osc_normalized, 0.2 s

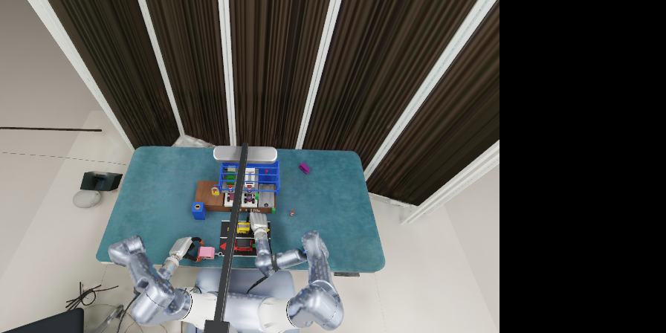R 389 -1 40, -1 70 -71, 100 3 1, 40, tips -23 94 112, -39 127 134, -34 77 77, -48 82 64, -65 80 58. L 253 207 55, 1 -76 -65, 100 1 0, 58, tips -4 90 127, 11 136 149, 13 82 72, 32 78 72, 49 80 66. Camera -93 -35 1273, 56 3 -82, 5 -100 0

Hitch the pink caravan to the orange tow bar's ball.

[0.000, 0.000, 0.000, 0.000, 0.000, 0.000, 0.52, 0.000, 0.000, 0.000, 0.000, 0.000, 0.000, 0.000, 0.000, 0.000, 0.000, 0.000, 0.000, 0.000, 0.000, 0.000, 0.006, -0.047, -0.056, -0.003, 0.002, -0.001, -0.26, 0.000, 0.000, 0.000, 0.000, 0.000, 0.000, 0.000, 0.000, 0.000, 0.000, 0.000, 0.000, 0.000, 0.000, 0.000]
